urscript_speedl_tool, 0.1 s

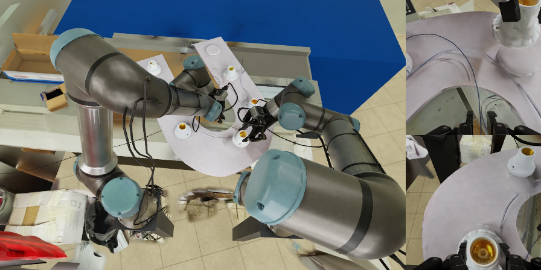R 189 839 435, -48 87 -13, -25 0 97, 44. L 104 908 553, 41 87 -28, -55 -1 -83, 21. Camera 942, 2 89 46, 100 -2 0

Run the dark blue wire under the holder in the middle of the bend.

speedl(in_tool([0.000, 0.000, 0.000, 0.00, 0.00, 0.00]), a=5) # right
rq_move(247) # right
speedl(in_tool([-0.002, -0.001, 0.008, 0.00, 0.00, 0.00]), a=5) # left
rq_move(194) # left
